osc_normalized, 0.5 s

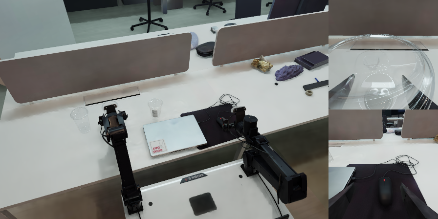R 257 -304 135, 96 -1 -28, -2 -100 -3, 88. L 564 310 59, 97 1 -24, 1 -100 0, 87. Camera -462 312 1072, 67 -22 -71, -31 -95 0

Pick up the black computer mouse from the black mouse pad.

[0.204, -0.045, 0.001, -0.028, 0.853, 0.028, -1.00, -0.435, -0.035, 0.019, 0.003, 0.005, -0.003, -0.99]
